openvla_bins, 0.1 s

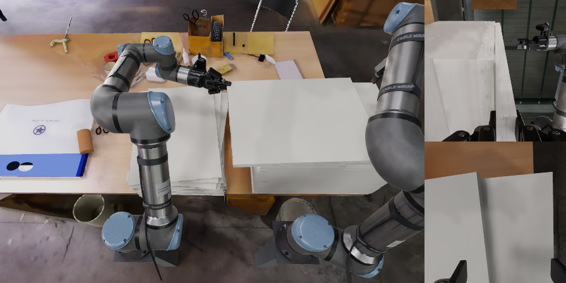R 627 -209 859, -19 50 84, 98 15 13, 88. L 66 -233 980, 94 28 -19, -2 -53 -85, 22. Camera 1030, -2 -52 -85

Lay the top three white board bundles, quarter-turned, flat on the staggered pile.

128 128 128 128 128 128 255 123 128 128 128 127 127 0
